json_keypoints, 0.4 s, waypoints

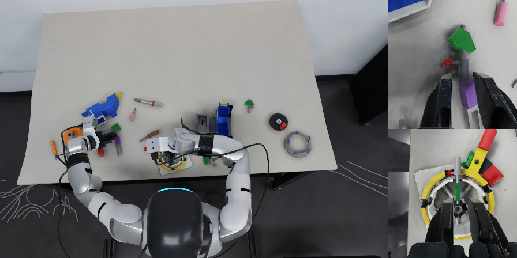R 252 61 72, -4 33 -94, 99 14 1, 13. L 337 278 19, 46 -45 -77, -1 -87 50, 20. Camera -10 -36 1051, 34 0 -94, -1 -100 -1
{"right": {"points": [256.7, 21.4, 184.9, 235.5, 58.7, 71.6, 268.5, 63.3, 71.8]}, "left": {"points": [281.4, 331.1, 110.5, 336.9, 260.4, 28.6, 337.2, 294.8, 8.6]}}

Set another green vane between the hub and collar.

{"right": {"points": [256.6, 21.4, 185.0, 235.6, 58.6, 71.6, 268.1, 63.1, 71.8]}, "left": {"points": [281.1, 331.2, 110.0, 336.6, 268.9, 23.2, 336.7, 286.2, 13.2]}}
